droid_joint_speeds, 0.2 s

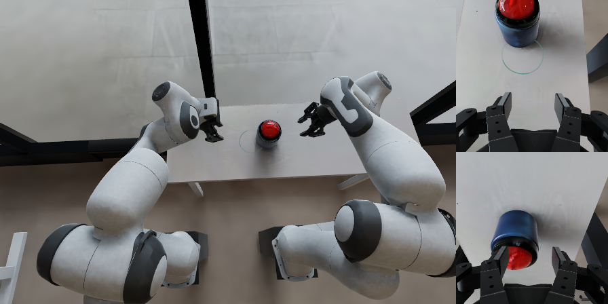R joints 5 -13 -22 -137 25 115 16, 433 -291 188, 0 48 -88, -100 0 0, 50. L joints -16 -16 0 -142 -36 129 51, 429 46 198, 1 -47 -88, -100 -1 0, 50. Camera 18 27 1064, 35 -1 -94, -5 -100 -1

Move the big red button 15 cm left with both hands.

[0.02, 0.40, -0.16, 0.15, 0.38, -0.06, -0.39, 0.41, -0.18, 0.39, 0.01, 0.13, -0.51, 0.21, 0.32, 0.41]
